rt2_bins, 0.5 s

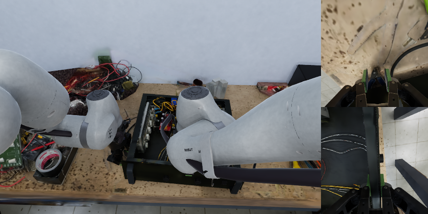R 351 -60 115, -9 -4 -100, -99 8 8, 18. L 434 191 29, -6 -10 -99, 93 -36 -2, 38. Camera -25 8 833, 68 5 -73, 5 -100 -2

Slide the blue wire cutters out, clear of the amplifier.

0 128 128 128 128 128 128 255 128 128 128 129 128 128 145
